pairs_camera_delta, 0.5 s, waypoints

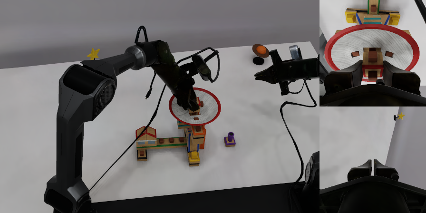R 320 -99 1289, -69 7 72, -35 -90 -25, 4. L 97 -13 1156, 49 55 68, -13 -72 68, 31. Camera 1047, 0 -68 -73

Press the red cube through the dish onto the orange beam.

R: position x=+0 y=+0 z=+0 rotation rx=-0.2 ry=+0.2 rz=+0.1 grip=-1 | L: position x=+2 y=+0 z=+3 rotation rx=+0.6 ry=-0.2 rz=-0.7 grip=-31
